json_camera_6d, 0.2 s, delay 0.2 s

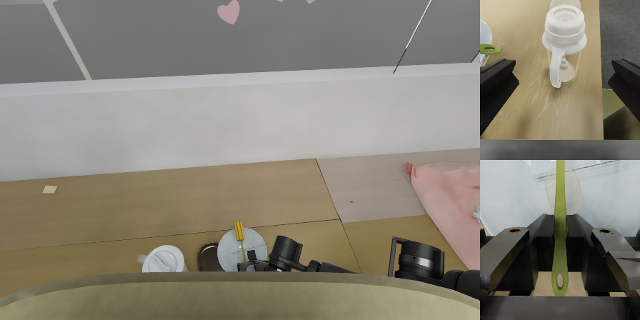R 24 407 882, -20 35 91, 97 -5 23, 9. L -2 507 760, 79 23 56, 24 73 -64, 77. Base. Camera 1008, 0 -66 -75
{"right": {"position": [0.024, 0.407, 0.882], "rotation": [-0.131, -0.935, 0.330, 0.971, -0.054, 0.233], "gripper": 0.009}, "left": {"position": [-0.002, 0.507, 0.760], "rotation": [0.558, -0.646, -0.520, 0.244, 0.728, -0.641], "gripper": 0.077}, "base": [0.000, 0.000, 0.000]}

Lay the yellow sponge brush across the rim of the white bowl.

{"right": {"position": [0.023, 0.407, 0.882], "rotation": [-0.131, -0.935, 0.330, 0.971, -0.053, 0.233], "gripper": 0.034}, "left": {"position": [-0.002, 0.507, 0.760], "rotation": [0.558, -0.647, -0.520, 0.245, 0.727, -0.641], "gripper": 0.078}, "base": [0.000, 0.000, 0.000]}
